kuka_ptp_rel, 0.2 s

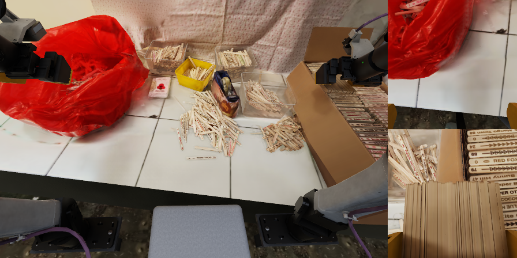R joints -27 89 91 -60 -12 -19, 354 -445 245, 55 -6 -84, -9 -100 1, 85. L joints 12 77 97 -84 7 12, 270 340 301, 46 -2 -89, -2 -100 1, 93. Camera -78 10 548, 63 -4 -78, -3 -100 3

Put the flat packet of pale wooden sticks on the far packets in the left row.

R: PTP_REL {A1 -4.02, A2 4.15, A3 3.91, A4 -0.77, A5 -2.10, A6 -3.25}
R: GRIP(43.5)
